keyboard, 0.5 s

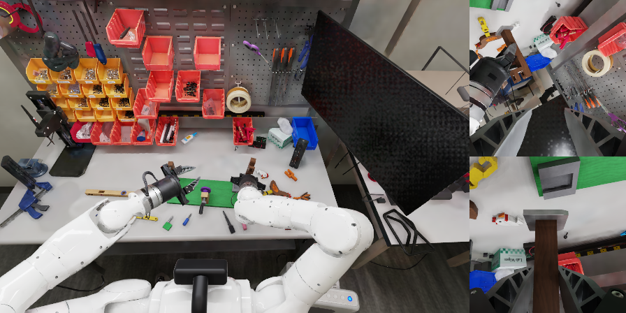R 87 886 604, 5 59 81, -97 -15 17, 22. L -113 701 480, 67 25 70, -54 -48 69, 33. Camera 1046, 3 78 62, 100 -3 0

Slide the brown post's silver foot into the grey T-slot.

R> d21 f41 w12 i4 q4 l6 x22
